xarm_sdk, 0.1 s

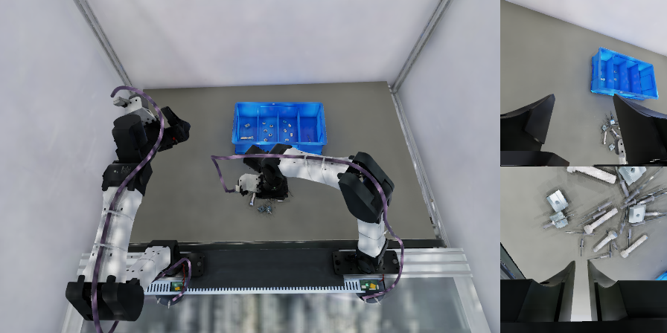R 218 -47 56, -2 7 -100, 100 5 -2, 17. L 332 267 300, 92 -14 -37, 2 -92 39, 84. Camera -149 21 952, 47 3 -88, -1 -100 -4
right.set_servo_cartesian([217.7, -47.3, 56.1, -179.1, -3.8, 92.9])
right.set_gripper_position(174)
left.set_servo_cartesian([332.4, 267.4, 300.5, 133.2, -57.2, 43.1])
left.set_gripper_position(850)

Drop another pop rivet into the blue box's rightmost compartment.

right.set_servo_cartesian([217.9, -47.2, 49.8, -179.2, -4.2, 91.9])
right.set_gripper_position(178)
left.set_servo_cartesian([332.5, 267.4, 300.8, 133.2, -57.3, 43.1])
